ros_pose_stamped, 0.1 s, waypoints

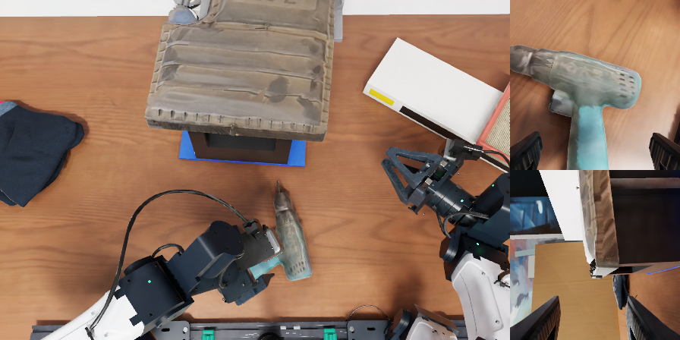R 293 -210 210, 68 73 -9, -8 -6 -100, 42. L 139 19 127, 27 -62 -73, -89 -45 6, 70. Camera 20 31 898, 35 -1 -94, -1 -100 1
right_pose: {position: {x: 0.2934, y: -0.2101, z: 0.2100}, orientation: {x: -0.685, y: 0.279, z: -0.242, w: 0.628}}
right_gripper: {position: 0.0422}
left_pose: {position: {x: 0.1390, y: 0.0185, z: 0.1267}, orientation: {x: 0.799, y: -0.479, z: 0.294, w: 0.214}}
left_gripper: {position: 0.0700}

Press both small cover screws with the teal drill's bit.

right_pose: {position: {x: 0.2938, y: -0.2104, z: 0.2099}, orientation: {x: -0.686, y: 0.276, z: -0.241, w: 0.629}}
right_gripper: {position: 0.0417}
left_pose: {position: {x: 0.1445, y: 0.0159, z: 0.1358}, orientation: {x: 0.796, y: -0.477, z: 0.307, w: 0.211}}
left_gripper: {position: 0.0704}
